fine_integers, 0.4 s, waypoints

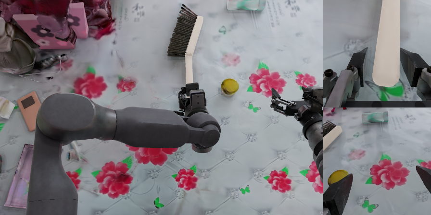R 540 -330 172, 88 5 -47, 6 -100 0, 88. L 614 -40 15, 76 9 -64, 12 -99 0, 42. Camera 154 2 855, 43 6 -90, 3 -100 -6
54012,-32994,17190,-26686,-770,-16003,8820,61363,-3965,1545,-27998,-1630,-13026,4185

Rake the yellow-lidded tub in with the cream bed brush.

53966,-32965,17179,-26698,-762,-16025,8820,61411,-3963,1575,-28042,-1452,-13054,8602
